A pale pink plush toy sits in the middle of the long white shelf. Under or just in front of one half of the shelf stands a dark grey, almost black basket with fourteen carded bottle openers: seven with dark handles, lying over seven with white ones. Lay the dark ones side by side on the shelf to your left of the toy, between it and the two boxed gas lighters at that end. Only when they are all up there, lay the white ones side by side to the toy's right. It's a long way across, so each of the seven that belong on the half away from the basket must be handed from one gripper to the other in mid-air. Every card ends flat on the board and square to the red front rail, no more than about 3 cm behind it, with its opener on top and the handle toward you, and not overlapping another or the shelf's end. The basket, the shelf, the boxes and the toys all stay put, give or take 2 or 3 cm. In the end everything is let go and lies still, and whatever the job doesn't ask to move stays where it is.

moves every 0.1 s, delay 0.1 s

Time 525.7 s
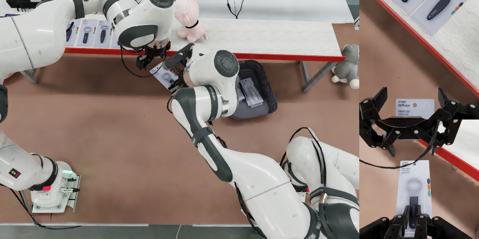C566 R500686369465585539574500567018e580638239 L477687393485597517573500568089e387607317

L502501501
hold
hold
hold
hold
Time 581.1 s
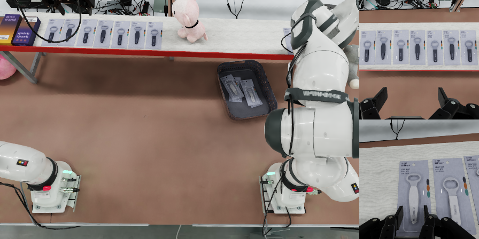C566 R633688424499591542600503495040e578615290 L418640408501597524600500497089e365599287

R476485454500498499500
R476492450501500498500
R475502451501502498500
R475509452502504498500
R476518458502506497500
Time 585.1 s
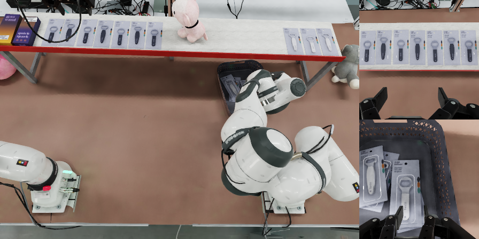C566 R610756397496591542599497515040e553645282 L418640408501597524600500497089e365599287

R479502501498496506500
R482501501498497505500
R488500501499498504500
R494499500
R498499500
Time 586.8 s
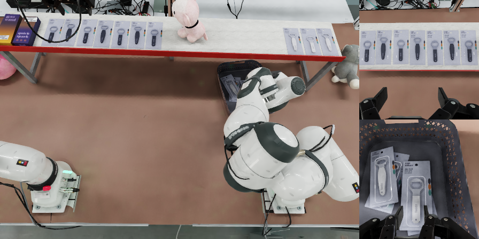C566 R604757397489591540598504519040e555642285 L418640408501597524600500497089e365599287

R503526509499502496500
R505520511501503497500
R506512511502503498500
R506506510503503498500
R504502509503503499500
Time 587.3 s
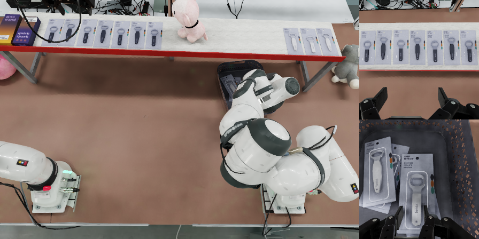C566 R604763397491592537598502519040e553645288 L418640408501597524600500497089e365599287

R503502508503503499500
R502502507503503499500
R503502506503502499460
R503502505502502499460
R503502502501501499461
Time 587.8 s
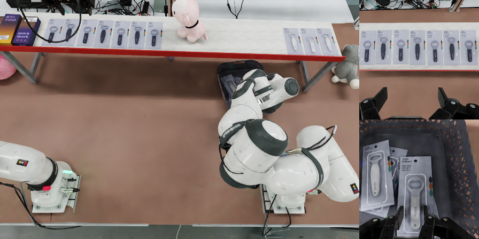C566 R605763399492591540598501517024e552647288 L418640408501597524600500497089e365599287

R500503500500500500477
R499503498499500500483
R499503498499500500483
R501496496499501500483
R503488494499503499490
R503475487499505498490
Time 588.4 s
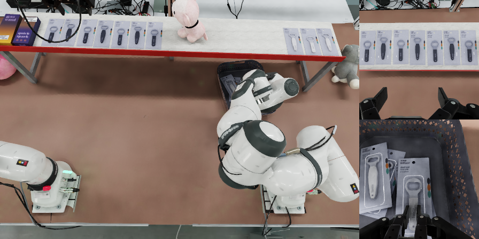C566 R605763400493591541599500517018e552647285 L418640408501597524600500497089e365599287

R503461480498506497490
R498442472495507497490
R494430465493507498490
R492424462490506500490
R494426460487505502490
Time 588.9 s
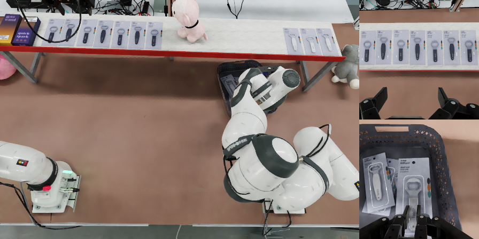C566 R605739396505593537599492508018e558642271 L418640408501597524600500497089e365599287

R500432457487504504490
R506435457487505504490
R512436456491505503490
R514435455494506501490
R514433454498505500490
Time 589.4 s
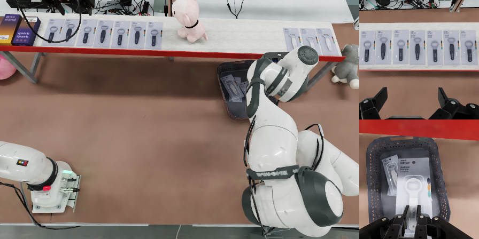C566 R604713385501596527600498504018e567640253 L418640408501597524600500497089e365599287

R513432453501505499490
R514430464506505499490
R515430475510504500490
R516443497510504500490
R517458513507503500490
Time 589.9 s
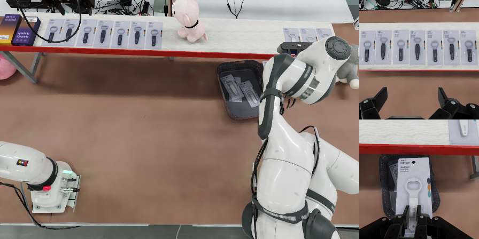C566 R605688379502592539600498500018e568650243 L418640408501597524600500497089e365599287

R518478526502503500490
R521490536498504501490
R521497543496503502490
R518503547495501503490
R514505550495499504490
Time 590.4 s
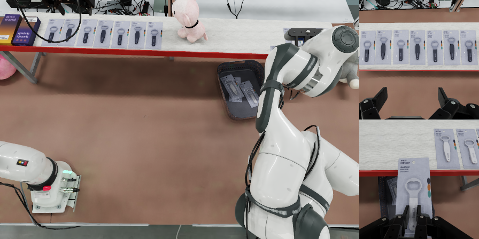C566 R608680389508590543600494495018e564648250 L418640408501597524600500497089e365599287

R513505550496498505490
R512505550496498506490
R512504549497498506490
R512504549497497506490
R513504548497497505490
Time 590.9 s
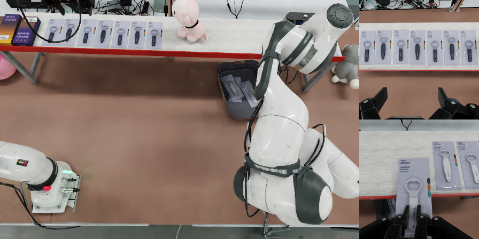C566 R610681406507591542600494494018e563636267 L418640408501597524600500497089e365599287

R512503535498497505490
R512503533498497505490
R511503530499497505490
R511503528499497505490
R510503522499498505490
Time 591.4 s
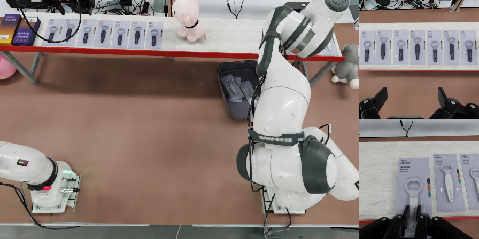C566 R611683419506591540600495495018e564629280 L418640408501597524600500497089e365599287

R511504519500498505490
R511504517500498505490
R511504515500498504490
R511504514500498504490
R512504513500498504490e519478515
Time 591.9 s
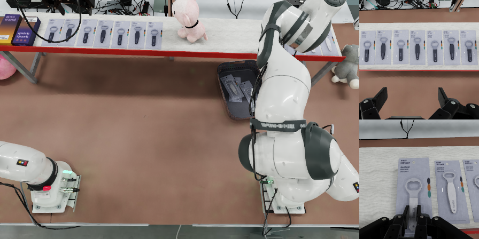C566 R612684423506591540600496495018e566626284 L418640408501597524600500497089e365599287

R512503513500498504490e519479515
R512503513500498505490
R512503511500498505490
R512501509499498504490
R511500506500498504490
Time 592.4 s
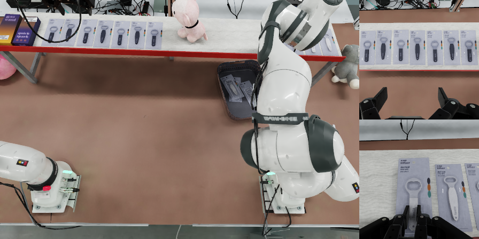C566 R612686426505591540600496495018e567625287 L418640408501597524600500497089e365599287

R511499504500498504490
R511499503500498503490
R511499503500498503490
R510500502499498504490
R507500501499499503490
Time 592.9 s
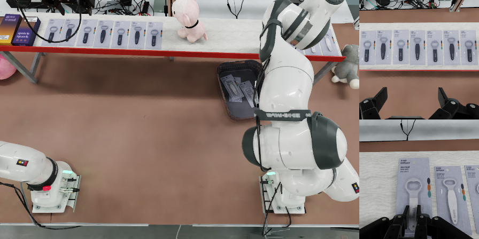C566 R614686428504591541600497496018e568623289 L418640408501597524600500497089e365599287

R504499500
hold
R499499498
R499500498
R499500497
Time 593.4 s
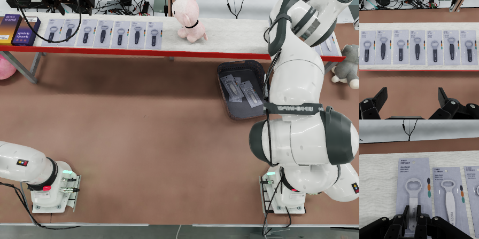C566 R615685428500591541600501497018e571620290 L418640408501597524600500497089e365599287

R500501496
R500501497
R500501497
R501501497
R501501498
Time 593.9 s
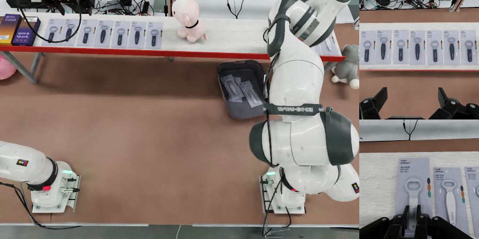C566 R614685428501592540600500498018e571620290 L418640408501597524600500497089e365599287

R502501498
R502501498
R502501498
R502502498
R501502498
R501502499
hold
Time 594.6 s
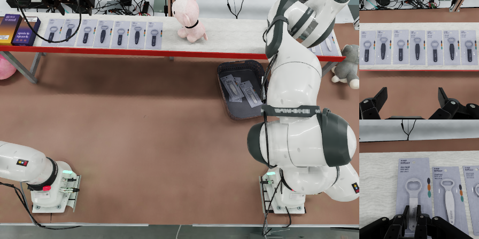C566 R615685428502592540600499497018e570621289 L418640408501597524600500497089e365599287

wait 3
R499507500499500501490
R498515499497501502490
R499519499497501502490
R499520500
R500514502
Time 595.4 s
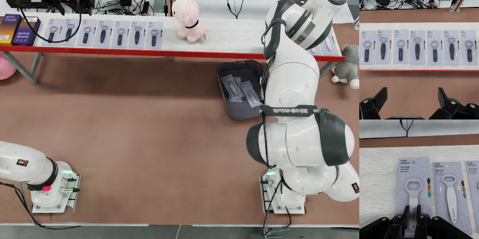C566 R614691426503593537600498496018e570622290 L418640408501597524600500497089e365599287

R500508504
R500504506
R499502507502500502490
R499502507502500502490
R499503507502500502490
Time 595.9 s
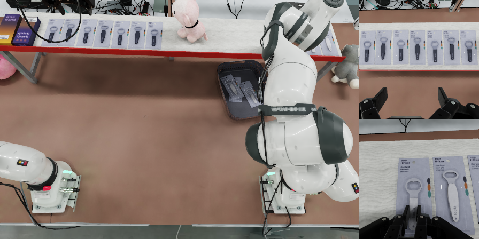C566 R615692426504593536600498496018e569622290 L418640408501597524600500497089e365599287

R499503507502500503490
R499503506502500503490
R499502506502500503523
R498502506502500503523
R498502506502499503523
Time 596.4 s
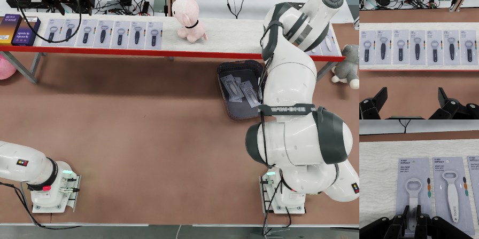C566 R615692426504593537600498495026e569622290 L418640408501597524600500497089e365599287

R498501505501499502514
R498493502
R498486500
R494478490501497501500
R490473480501497501500
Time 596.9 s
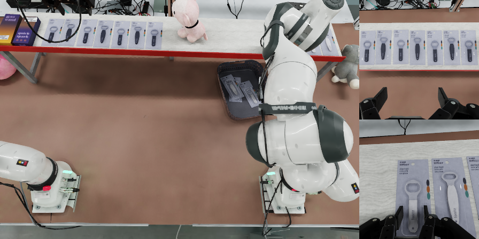C566 R616691427503592539600500494040e570621289 L418640408501597524600500497089e365599287

R484474467501495500500
R481479457502495498500
R482487449502496496500
R483493445503496494500
R484501445504497493500
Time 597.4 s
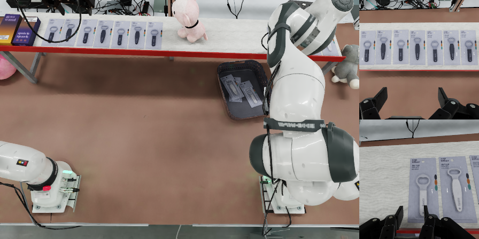C566 R608685416498591542600503499040e570624276 L418640408501597524600500497089e365599287

R484506447505498493500
R484516454506499493500
R486522461506500493500
R488528469507501493500
R490532476507501493500
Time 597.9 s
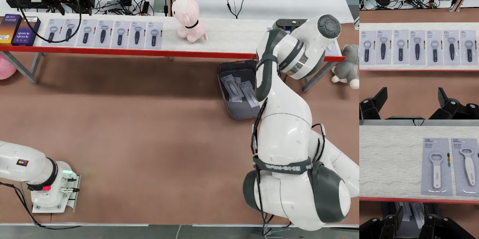C566 R601692404501589546600498502040e567634260 L418640408501597524600500497089e365599287

R491535481507501493500
R491535484506501494500
R491535487506501494500
R490534488506500495500e497532476
R490534489506499495500e497529479
